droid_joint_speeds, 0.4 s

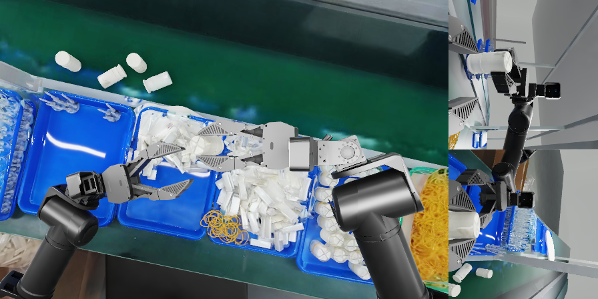R joints -28 -62 23 -102 -47 13 71, 452 -151 319, 2 93 -35, 100 0 6, 37. L joints -9 15 -28 -96 27 -5 -46, 415 -106 272, 27 -93 23, -96 -26 6, 62. Camera 424 -180 920, 3 -1 -100, -1 -100 1

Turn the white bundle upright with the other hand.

[0.16, -0.08, -0.10, -0.04, -0.16, -0.11, 0.02, 0.78, -0.19, 0.05, -0.20, 0.19, 0.15, -0.19, 0.00, 0.42]
